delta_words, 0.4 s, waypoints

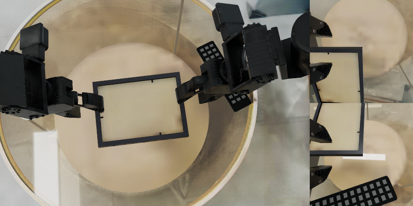R 78 877 248, -39 92 -5, 91 40 11, 20. L -144 877 221, 39 92 5, 91 -39 11, 21. Camera 920, 0 97 26, 100 0 0

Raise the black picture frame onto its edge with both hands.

R left 4 down 9 near 1 close 1 L right 1 down 8 near 1 tipaway 0 close 1
